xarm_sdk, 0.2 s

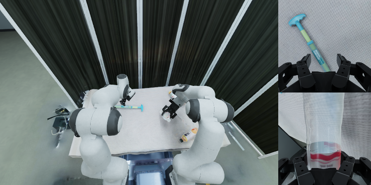R 437 -164 105, -51 65 -56, -33 -75 -57, 55. L 547 193 182, 0 0 -100, -85 52 0, 58. Camera -109 43 1116, 64 3 -77, 2 -100 -2
right.set_servo_cartesian([437.1, -164.4, 105.5, -134.9, 36.9, 7.1])
right.set_gripper_position(546)
left.set_servo_cartesian([546.9, 193.4, 182.0, 179.9, 0.1, -121.3])
left.set_gripper_position(579)

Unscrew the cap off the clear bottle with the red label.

right.set_servo_cartesian([428.4, -132.0, 112.7, -130.8, 42.9, 3.3])
right.set_gripper_position(147)
left.set_servo_cartesian([527.7, 184.9, 202.9, 180.0, 0.1, -128.8])
left.set_gripper_position(527)
